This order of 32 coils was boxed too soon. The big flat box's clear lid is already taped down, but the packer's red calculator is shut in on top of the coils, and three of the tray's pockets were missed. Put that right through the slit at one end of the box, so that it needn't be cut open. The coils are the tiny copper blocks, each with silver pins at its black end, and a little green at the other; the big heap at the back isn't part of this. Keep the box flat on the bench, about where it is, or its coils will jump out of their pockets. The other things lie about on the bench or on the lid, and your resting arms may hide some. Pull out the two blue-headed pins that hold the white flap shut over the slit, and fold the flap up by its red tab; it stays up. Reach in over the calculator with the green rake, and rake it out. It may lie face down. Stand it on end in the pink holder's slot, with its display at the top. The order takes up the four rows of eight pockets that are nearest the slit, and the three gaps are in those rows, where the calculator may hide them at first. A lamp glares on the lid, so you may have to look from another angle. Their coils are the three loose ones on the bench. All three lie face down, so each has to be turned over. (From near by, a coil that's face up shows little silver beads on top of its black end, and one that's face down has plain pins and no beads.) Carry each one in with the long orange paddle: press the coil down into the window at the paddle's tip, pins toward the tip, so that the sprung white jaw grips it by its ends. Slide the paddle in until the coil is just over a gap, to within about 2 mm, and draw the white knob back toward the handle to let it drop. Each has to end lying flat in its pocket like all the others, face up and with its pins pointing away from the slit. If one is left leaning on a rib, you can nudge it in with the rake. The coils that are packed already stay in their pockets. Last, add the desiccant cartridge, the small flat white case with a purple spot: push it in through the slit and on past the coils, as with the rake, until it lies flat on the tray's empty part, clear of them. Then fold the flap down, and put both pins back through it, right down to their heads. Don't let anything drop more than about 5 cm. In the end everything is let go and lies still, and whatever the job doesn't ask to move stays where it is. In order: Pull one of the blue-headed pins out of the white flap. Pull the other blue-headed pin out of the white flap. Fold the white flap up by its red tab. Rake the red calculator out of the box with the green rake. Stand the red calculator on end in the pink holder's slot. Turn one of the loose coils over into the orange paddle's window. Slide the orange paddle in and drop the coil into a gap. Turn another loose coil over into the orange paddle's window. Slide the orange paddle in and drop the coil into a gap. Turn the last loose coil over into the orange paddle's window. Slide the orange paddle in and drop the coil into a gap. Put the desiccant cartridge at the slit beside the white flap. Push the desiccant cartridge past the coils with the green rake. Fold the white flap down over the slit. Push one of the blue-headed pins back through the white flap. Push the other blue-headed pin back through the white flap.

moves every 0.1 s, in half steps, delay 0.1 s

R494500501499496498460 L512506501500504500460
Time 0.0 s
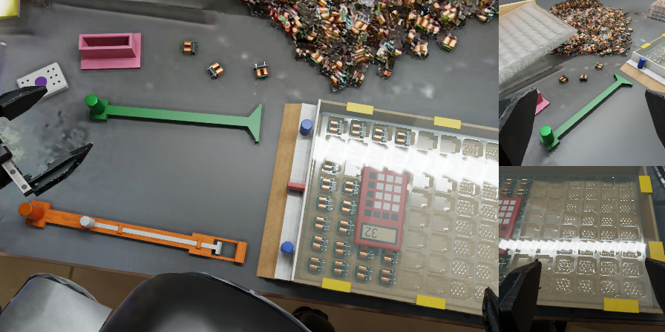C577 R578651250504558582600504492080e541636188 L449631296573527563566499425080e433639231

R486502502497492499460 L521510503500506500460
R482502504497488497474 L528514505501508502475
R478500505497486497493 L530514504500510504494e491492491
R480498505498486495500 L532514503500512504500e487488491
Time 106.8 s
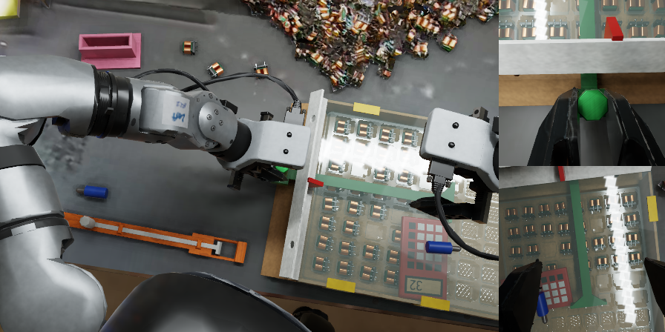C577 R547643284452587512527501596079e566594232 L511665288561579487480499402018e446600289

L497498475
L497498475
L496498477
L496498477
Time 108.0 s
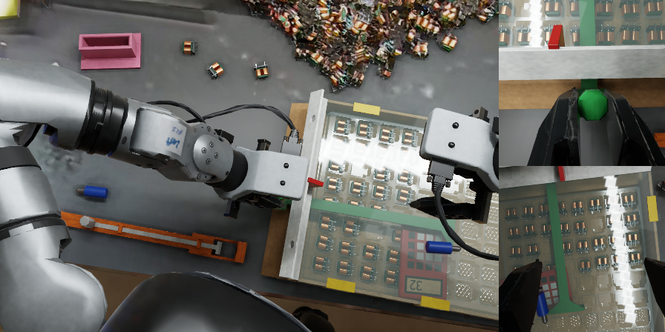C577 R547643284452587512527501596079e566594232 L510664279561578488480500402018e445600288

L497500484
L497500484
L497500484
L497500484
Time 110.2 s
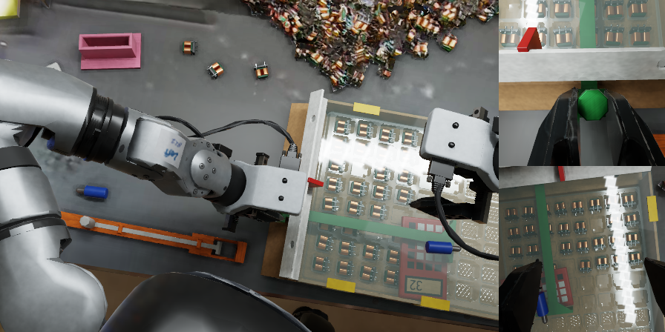C577 R547643284452587512527501596079e566594232 L510664275561578487480500402018e445600289

L509502505
L510500507
L511500506
L509500505
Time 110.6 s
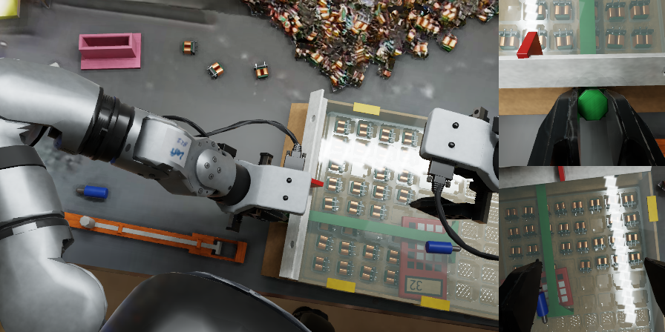C577 R547643284452587512527501596079e566594232 L511665275561578487480499402018e446601289

L506498504
L503500503503498501490
L503504503502500504490
L503504501502500505490
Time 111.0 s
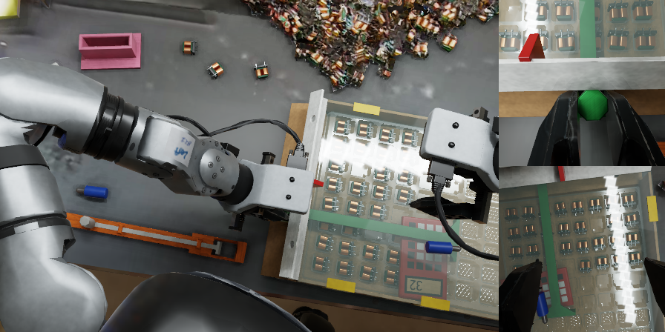C577 R547643284452587512527501596079e566594232 L512665276560579487480499402018e447601289

L502500504502500505490
L502500504502500505490
L501498502502500505490
hold
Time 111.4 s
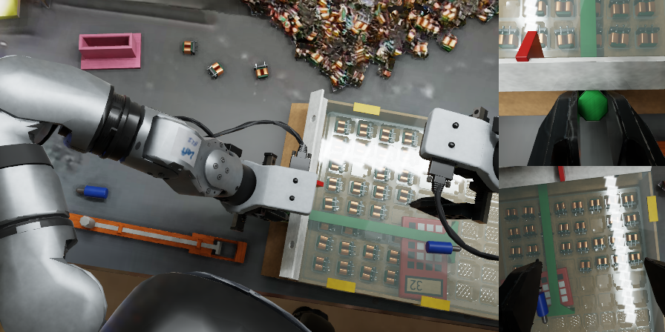C577 R547643284452587512527501596079e566594232 L512666276558581488480499402018e448601290

hold
L499498498
L495498498
L494498496
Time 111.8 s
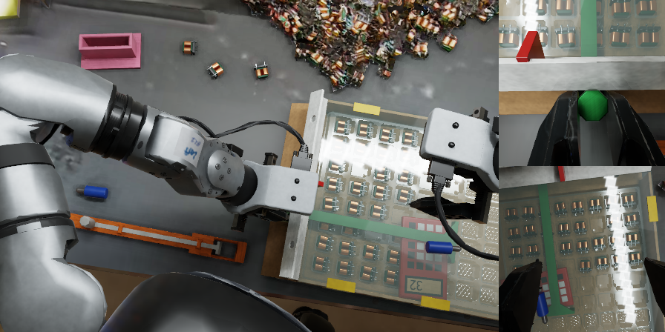C577 R547643284452587512527501596079e566594232 L511666276557582488480500402018e449601290

L493500494
L491500495
L491500495
L491500495
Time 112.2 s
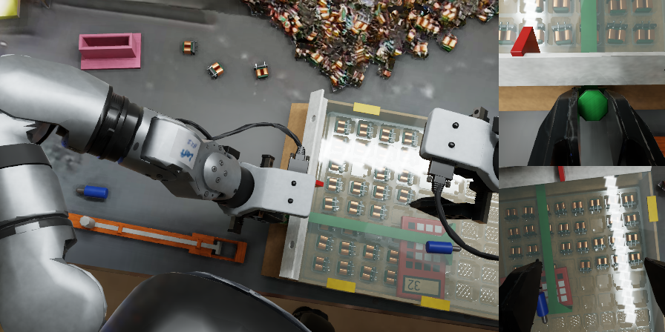C577 R547643284452587512527501596079e566594232 L510665275557582488481499402018e448600290

L490502493
L491502495
L491502495
L490502493
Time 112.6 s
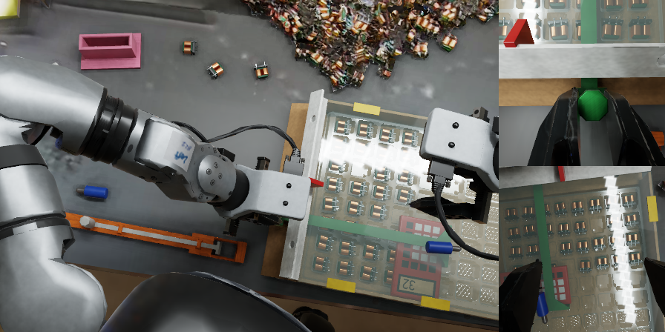C577 R547643284452587512527501596079e566594232 L509665274557582488481499402018e447600289

L490502493
L494502496
L497502497
hold
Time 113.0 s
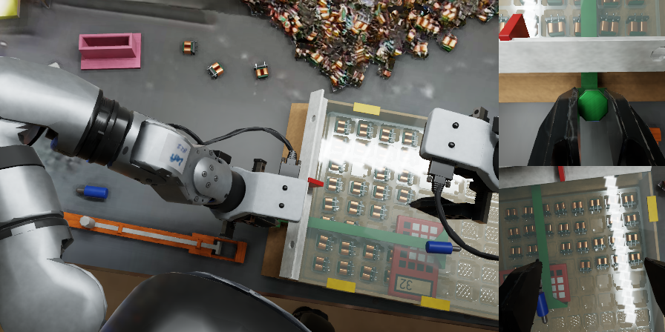C577 R547643284452587512527501596079e566594232 L508665274557582488481500402018e446600289

hold
hold
L497502499
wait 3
L490500498501504502490
L483500492501506502490
